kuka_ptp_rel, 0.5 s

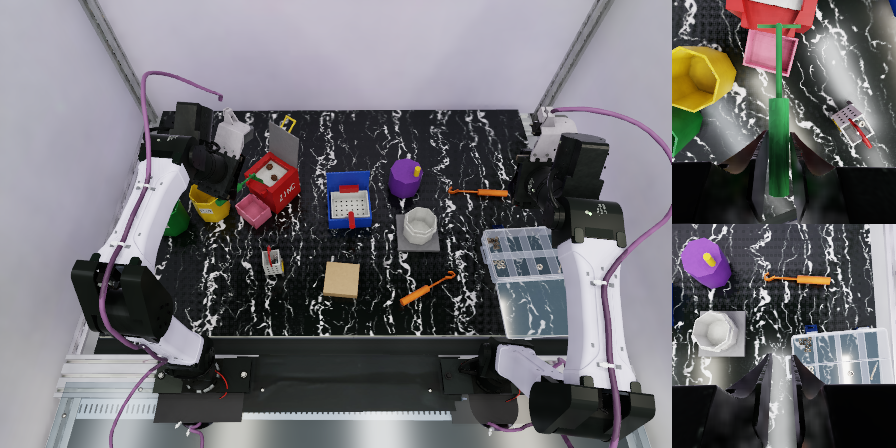R joints -7 62 73 -47 -6 -3, 296 -327 288, 81 0 -58, 1 -100 0, 11. L joints -6 89 87 -60 10 19, 347 252 199, 45 -23 -86, -46 -89 0, 16. Camera -176 11 952, 51 1 -86, 0 -100 -1

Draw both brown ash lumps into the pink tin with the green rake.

R: GRIP(10.2)
L: PTP_REL {A1 -0.44, A2 12.72, A3 13.41, A4 -3.66, A5 2.85, A6 4.06}
L: GRIP(0.0)
